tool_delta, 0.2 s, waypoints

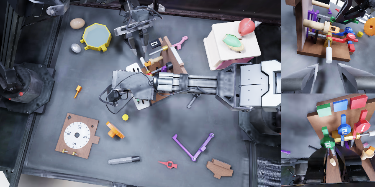R 31 644 171, 41 90 15, -26 -4 96, 8. L -12 665 331, 26 47 -84, -87 -26 -42, 33. Camera 718, -1 97 23, 100 1 0

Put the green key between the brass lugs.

R501499504500500500492 L500500500500500500501
